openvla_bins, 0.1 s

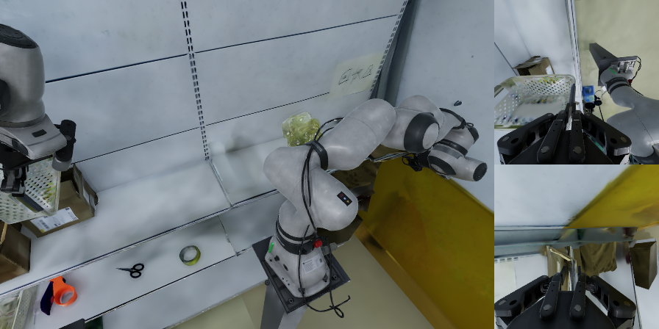R 749 -53 1271, -18 -23 96, 11 96 25, 29. L -498 56 585, -44 69 57, 32 72 -62, 10. Camera 874, 0 -68 -73

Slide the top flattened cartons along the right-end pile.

128 128 128 128 128 128 0 128 128 128 128 128 128 0
